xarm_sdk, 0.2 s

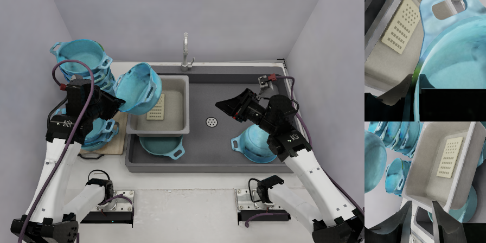R 247 -117 320, 73 65 -18, 29 -54 -79, 23. L 268 229 308, 79 -16 -59, 43 -55 72, 9. Camera -190 30 975, 50 -2 -87, -1 -100 2
right.set_servo_cartesian([247.1, -117.2, 320.2, -103.1, -36.0, -40.5])
right.set_gripper_position(208)
left.set_servo_cartesian([267.8, 229.2, 308.5, 129.2, -21.6, 62.1])
left.set_gripper_position(81)

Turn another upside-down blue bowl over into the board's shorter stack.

right.set_servo_cartesian([249.1, -129.1, 280.9, -115.3, -37.3, -34.5])
left.set_servo_cartesian([249.4, 272.1, 301.7, 133.4, -27.7, 64.6])
left.set_gripper_position(0)
